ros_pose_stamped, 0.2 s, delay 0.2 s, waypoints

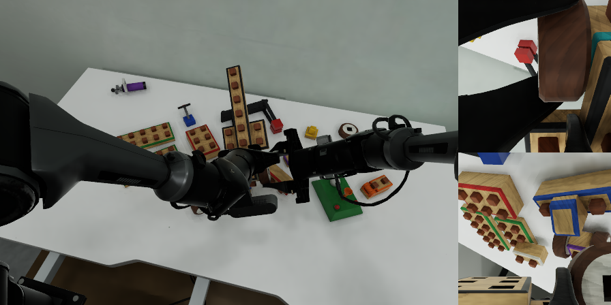R 343 -39 128, 7 72 -69, -84 -32 -43, 51. L 355 12 155, 75 -5 -66, -20 93 -30, 31. Camera 21 -22 643, 56 12 -82, 21 -98 0
right_pose: {position: {x: 0.3430, y: -0.0395, z: 0.1275}, orientation: {x: -0.797, y: 0.457, z: 0.160, w: 0.361}}
right_gripper: {position: 0.0507}
left_pose: {position: {x: 0.3546, y: 0.0123, z: 0.1548}, orientation: {x: -0.155, y: 0.899, z: -0.099, w: 0.398}}
left_gripper: {position: 0.0312}

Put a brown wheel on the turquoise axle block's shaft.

right_pose: {position: {x: 0.3427, y: -0.0406, z: 0.1274}, orientation: {x: -0.798, y: 0.455, z: 0.164, w: 0.359}}
right_gripper: {position: 0.0634}
left_pose: {position: {x: 0.3545, y: 0.0112, z: 0.1546}, orientation: {x: -0.158, y: 0.898, z: -0.103, w: 0.397}}
left_gripper: {position: 0.0000}
